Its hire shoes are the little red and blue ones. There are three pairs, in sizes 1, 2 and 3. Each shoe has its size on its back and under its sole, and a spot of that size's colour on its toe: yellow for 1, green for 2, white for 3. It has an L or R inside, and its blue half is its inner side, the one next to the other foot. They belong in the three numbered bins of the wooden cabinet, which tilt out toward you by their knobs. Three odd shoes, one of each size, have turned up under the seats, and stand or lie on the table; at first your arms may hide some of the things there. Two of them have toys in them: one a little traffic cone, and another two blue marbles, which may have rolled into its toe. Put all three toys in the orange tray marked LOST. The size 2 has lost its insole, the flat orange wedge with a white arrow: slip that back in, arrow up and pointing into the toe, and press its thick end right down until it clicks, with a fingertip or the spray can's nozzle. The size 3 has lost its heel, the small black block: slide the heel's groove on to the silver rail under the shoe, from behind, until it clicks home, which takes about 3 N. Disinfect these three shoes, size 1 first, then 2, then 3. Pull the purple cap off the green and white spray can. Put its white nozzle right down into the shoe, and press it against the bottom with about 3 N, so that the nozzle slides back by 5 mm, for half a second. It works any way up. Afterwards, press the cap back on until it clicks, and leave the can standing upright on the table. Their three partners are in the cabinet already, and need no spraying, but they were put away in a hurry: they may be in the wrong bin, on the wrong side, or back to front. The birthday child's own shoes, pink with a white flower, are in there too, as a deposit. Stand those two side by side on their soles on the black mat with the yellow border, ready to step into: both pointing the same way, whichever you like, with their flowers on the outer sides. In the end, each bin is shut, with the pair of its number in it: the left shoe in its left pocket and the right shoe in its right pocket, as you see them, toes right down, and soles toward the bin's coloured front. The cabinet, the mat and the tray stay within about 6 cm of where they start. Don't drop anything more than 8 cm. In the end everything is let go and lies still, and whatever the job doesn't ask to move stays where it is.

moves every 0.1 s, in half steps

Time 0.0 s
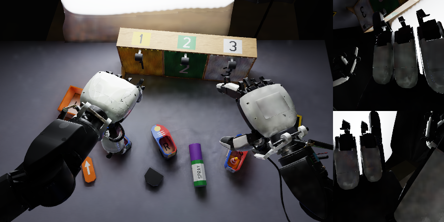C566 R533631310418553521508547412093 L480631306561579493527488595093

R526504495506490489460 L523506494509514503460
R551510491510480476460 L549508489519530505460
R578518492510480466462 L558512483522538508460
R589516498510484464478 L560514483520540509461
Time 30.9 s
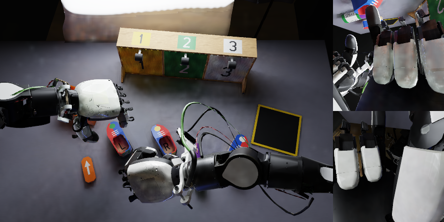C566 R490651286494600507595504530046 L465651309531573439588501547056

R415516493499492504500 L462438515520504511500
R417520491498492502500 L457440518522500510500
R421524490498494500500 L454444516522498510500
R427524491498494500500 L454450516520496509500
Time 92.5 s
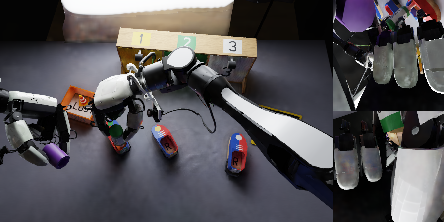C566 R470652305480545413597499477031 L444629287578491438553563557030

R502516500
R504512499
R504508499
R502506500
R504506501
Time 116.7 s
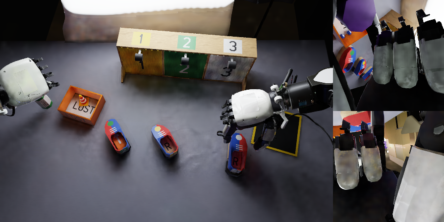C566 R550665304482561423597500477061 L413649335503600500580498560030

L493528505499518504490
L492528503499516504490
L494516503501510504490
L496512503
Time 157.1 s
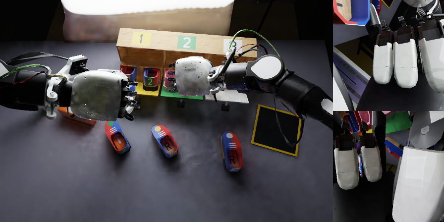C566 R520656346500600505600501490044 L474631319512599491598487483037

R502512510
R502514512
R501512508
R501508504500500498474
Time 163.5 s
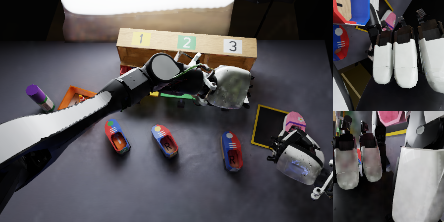C566 R587667308516584552596501471038 L534650334499600491599500489037

R501518496 L506518523
R502506498 L508520523
L507520527
L504514513
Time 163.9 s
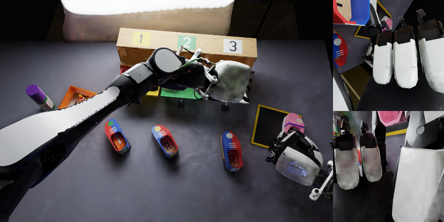C566 R587669308515584552596501471038 L536653339499600491599500489037

L502510512
L504510511
L503510514
L501506508
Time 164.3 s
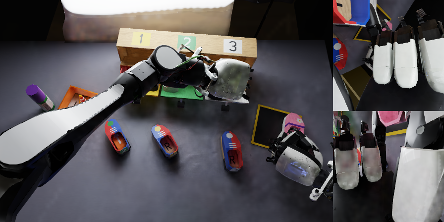C566 R587669308515584552596501471038 L536654342499600491599500490037

L501506508
L504508509
L502510512
L502508512
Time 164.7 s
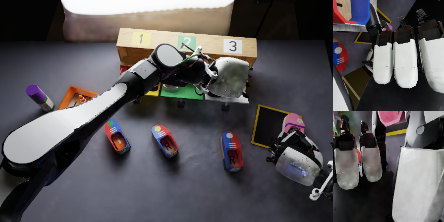C566 R587669308515584552596501471038 L537656344499600491599500489037

R500500500500502500516 L501506506500502498517
R500500500500502500516 L500502502500502498517
R498500498498500500512 L502502498498500500512
R498500500500500500507 L501500496498500500507
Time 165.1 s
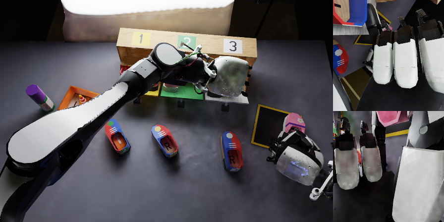C566 R587669308516584551595500470043 L536656345500600491599499489042

R498498500500500500506 L501500496498500500505
R498498500500500500505 L501500496500500500505
R500498500500500500505 L504500497
hold
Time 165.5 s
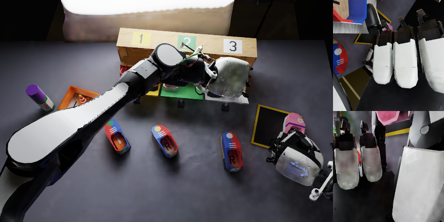C566 R587670307516584551595500470044 L537656344500600491599499489044

hold
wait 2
R498464502 L496472478
R498430502 L492444457
R482414511498492502500 L480438447508498497500
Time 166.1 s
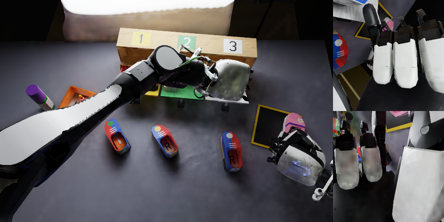C566 R586666307515586550596500470044 L535653340498599489599501490044

R471418520495486505500 L470444447515494495500
R464426523493486505500 L461458440516492497500
R458440528495488507500 L449476442516490499516
R448452530497490509500 L444488447516488501516
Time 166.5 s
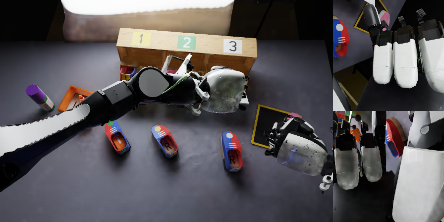C566 R576653309504590544598505481044 L528643330501600502600499497049

R441464531496490513500 L434496451517486503513
R457474522500494510500 L453498466513490502508
R454478525499494508500 L453500468510488500506
R443484525493492507500 L443502468512482500505
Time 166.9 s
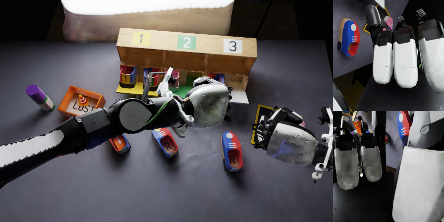C566 R567649312496592539599510487044 L517643324499599511600500506055

R434480530496492511500 L436506463512480500505
R452482525499494508500 L455504474510486500500
R461490519497496505500 L463504478506488501500
R462492517497496505500 L468504479504488499500
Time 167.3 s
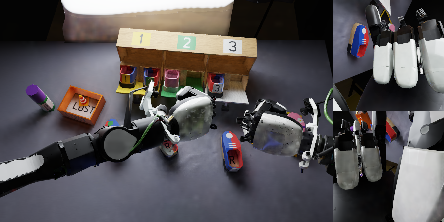C566 R557647316490593536599514491044 L508644319497598517599500517056

R463490519499496504500 L468506479504488499500
R468494514 L471504487504490501500
R476496513498498502500 L478504490504494501500
R481498509 L482504491504494499500
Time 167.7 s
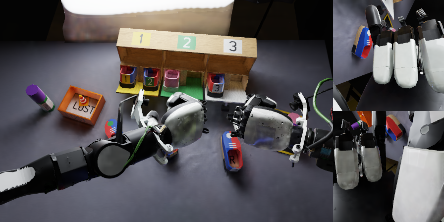C566 R552646318488593534599516493044 L504645317496598519597499523056

R484496511498498502500 L484504493504496501500
R485496509 L486502492504496501500
R485498509498498502500 L486502492
R483498507 L486502492502496502500
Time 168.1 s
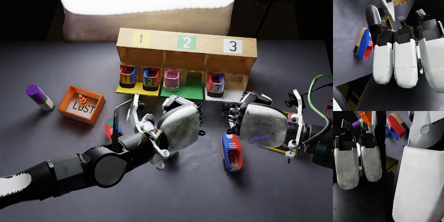C566 R549645319486594532598517494044 L501645316495598522597499525056

R489498506 L489502496
R494498503 L495504495
hold
hold
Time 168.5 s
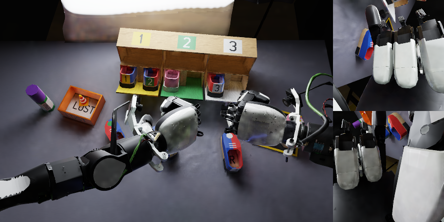C566 R548645319486594532598517494044 L500645315494597522596499526056

hold
R471498509494496501500 L476506490504492501500
R442496517491492504500 L452510482509484503500
R420486527491490508500 L441514476511482504500
R440490519495492505500 L460508483509488503500
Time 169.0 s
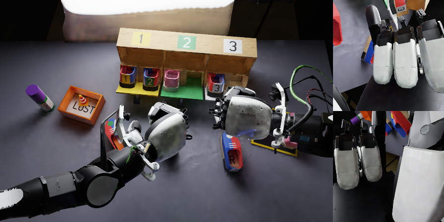C566 R539645321483595525598518497044 L492647312490596527594500535056

R441492523496494503500 L462510482509490504500
R435496524492494499500 L454514482509488506500
R425492532492494499500 L443520476509486506500
R439490521496494503500 L463514484507492505500
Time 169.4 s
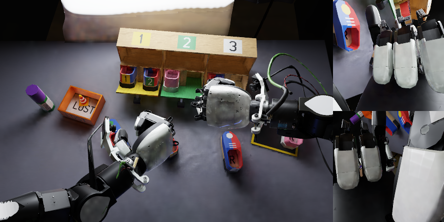C566 R528644325483597519598517499044 L483650309484594531591501542056

R439496521496496501500 L465518486507494505500
R435502524491496496500 L460528483507492505500
R427502536491498496500 L451540478505490505500
R437494524 L471528485503494504500
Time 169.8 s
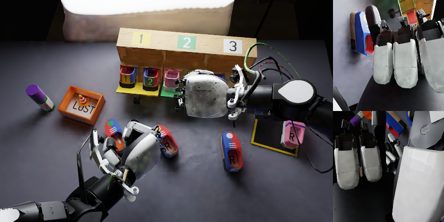C566 R520645329486598513599515499044 L476654306480592534588501547056

R440504527495498497500 L478530492504496501500
R439516533492502489500 L479542494506496499500
R434516549494506489500 L474554491506494499500
R444506528497502494500 L485538495
